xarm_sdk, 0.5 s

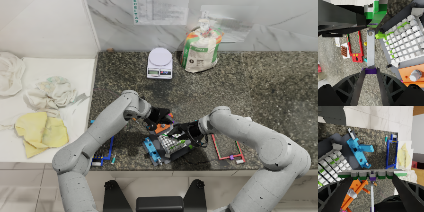R 409 -81 180, 1 71 -70, 2 70 71, 67. L 482 -69 179, 0 -71 -71, 0 71 -71, 23. Camera 8 12 1236, 47 -2 -88, -2 -100 2
right.set_servo_cartesian([408.6, -80.7, 180.0, 134.5, -0.3, 178.8])
right.set_gripper_position(695)
left.set_servo_cartesian([482.3, -69.5, 179.4, -135.0, 0.1, 179.9])
left.set_gripper_position(233)

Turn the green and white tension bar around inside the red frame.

right.set_servo_cartesian([408.5, -80.8, 179.9, 134.6, -0.2, 178.8])
right.set_gripper_position(629)
left.set_servo_cartesian([468.6, -67.0, 178.2, -134.8, -0.3, 180.1])
left.set_gripper_position(114)
